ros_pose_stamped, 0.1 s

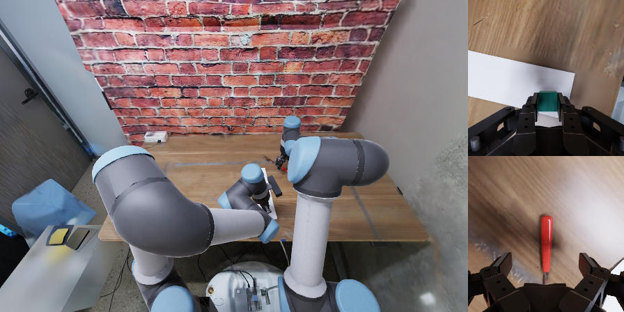R 667 -211 45, 1 -2 -100, -68 73 -2, 85. L 390 -67 62, 7 -25 -96, -97 -26 0, 23. Camera -92 64 895, 70 0 -71, -3 -100 -3
right_pose: {position: {x: 0.6673, y: -0.2113, z: 0.0453}, orientation: {x: -0.365, y: 0.931, z: -0.010, w: 0.004}}
right_gripper: {position: 0.0847}
left_pose: {position: {x: 0.3902, y: -0.0672, z: 0.0619}, orientation: {x: 0.786, y: -0.603, z: 0.106, w: 0.080}}
left_gripper: {position: 0.0227}

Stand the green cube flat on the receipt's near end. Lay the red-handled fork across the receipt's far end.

right_pose: {position: {x: 0.6680, y: -0.2138, z: 0.0433}, orientation: {x: -0.364, y: 0.931, z: -0.005, w: 0.002}}
right_gripper: {position: 0.0848}
left_pose: {position: {x: 0.3917, y: -0.0714, z: 0.0619}, orientation: {x: 0.786, y: -0.603, z: 0.106, w: 0.080}}
left_gripper: {position: 0.0004}
